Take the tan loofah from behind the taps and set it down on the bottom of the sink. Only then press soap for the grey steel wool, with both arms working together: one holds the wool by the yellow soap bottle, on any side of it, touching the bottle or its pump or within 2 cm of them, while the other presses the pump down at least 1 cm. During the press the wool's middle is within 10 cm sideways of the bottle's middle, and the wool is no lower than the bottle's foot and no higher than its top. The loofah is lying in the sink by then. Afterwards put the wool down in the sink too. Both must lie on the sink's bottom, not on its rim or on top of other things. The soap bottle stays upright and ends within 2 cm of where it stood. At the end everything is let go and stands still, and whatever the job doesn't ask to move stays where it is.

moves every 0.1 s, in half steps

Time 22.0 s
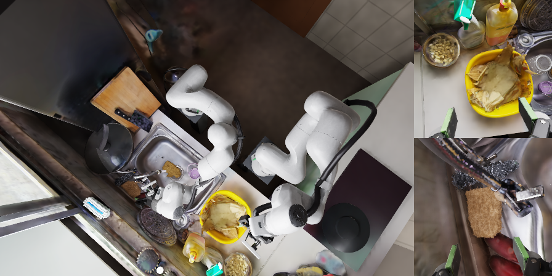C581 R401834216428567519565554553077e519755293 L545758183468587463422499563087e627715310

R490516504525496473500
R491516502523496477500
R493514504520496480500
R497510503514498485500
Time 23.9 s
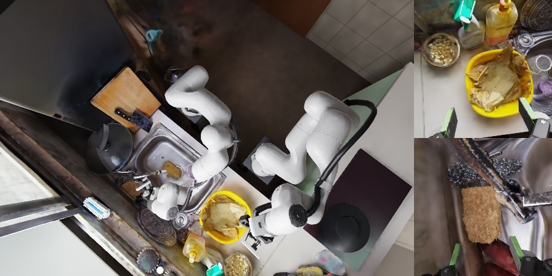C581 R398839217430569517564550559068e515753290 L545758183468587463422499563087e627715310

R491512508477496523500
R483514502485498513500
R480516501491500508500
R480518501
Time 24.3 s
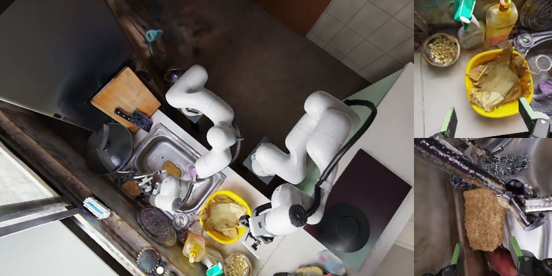C581 R394842218424564510558561555066e520760292 L545758183468587463422499563087e627715310

R480520501
R482520500
R482516500
R490510498
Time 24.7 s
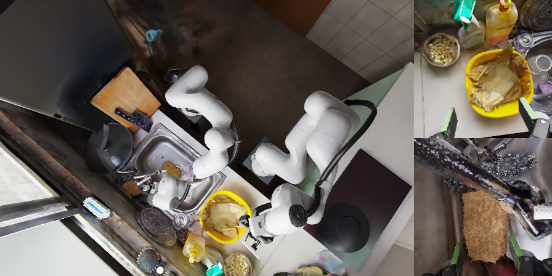C581 R390845218423563510558561554066e517762290 L545758183468587463422499563087e627715310

R496508498
hold
hold
hold
hold
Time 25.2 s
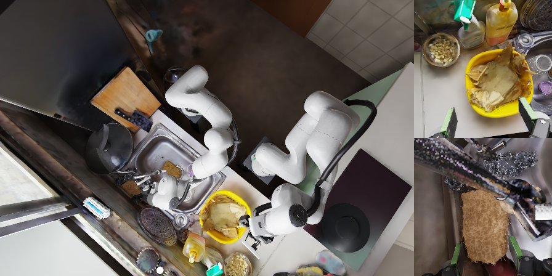C581 R390846218423564510558561554066e517762290 L545758183468587463422499563087e627715310

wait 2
R496502501
R491506502
R490508501
R494506500
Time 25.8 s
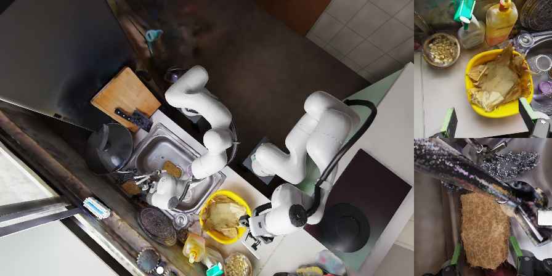C581 R389847219423564510558561554066e516763289 L545758183468587463422499563087e627715310

R495504497
R495506497
R500500500
hold
R503498500
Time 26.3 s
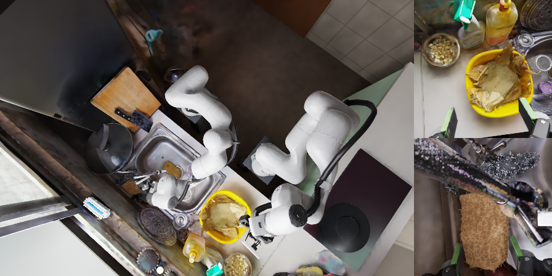C581 R389847219423564510558561554066e516763289 L545758183468587463422499563087e627715310

hold
R503500503
R504502505
R508502506
R512498505
R514496507
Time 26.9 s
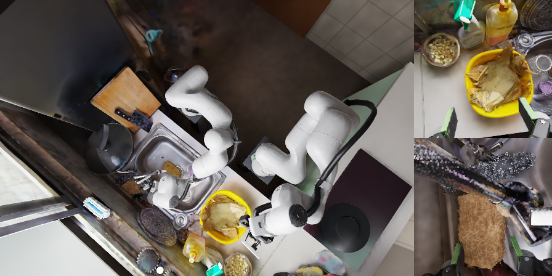C581 R390848220423564510557561554066e517763290 L545758183468587463422499563087e627715310

R514492507
R508494506
R508494506
R511494506
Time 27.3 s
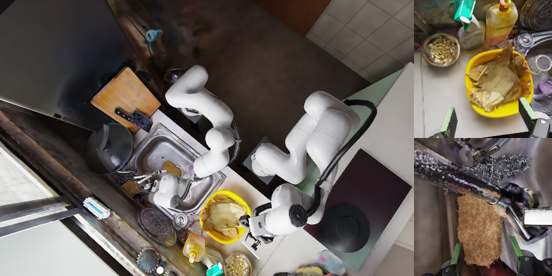C581 R392847220423563509557561554066e519762291 L545758183468587463422499563087e627715310

R510494505
R507496505
hold
hold
